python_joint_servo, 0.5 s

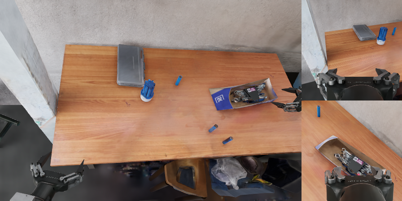R joints -119 -11 50 82 57 1 -29, 530 -515 165, 62 28 -73, 66 -69 30, 77. L joints 128 -71 -74 -136 -28 30 31, 308 335 180, 79 -23 -57, -28 -96 0, 102. Camera 150 196 859, 45 -18 -87, -8 -98 16
right.servo_j([-2.074, -0.196, 0.880, 1.423, 0.993, 0.013, -0.501])
right.gripper.move(0.077)
left.servo_j([2.230, -1.236, -1.286, -2.373, -0.489, 0.530, 0.538])
left.gripper.move(0.102)

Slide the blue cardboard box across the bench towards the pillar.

right.servo_j([-2.354, -0.461, 0.929, 1.049, 1.049, 0.258, -0.595])
right.gripper.move(0.068)
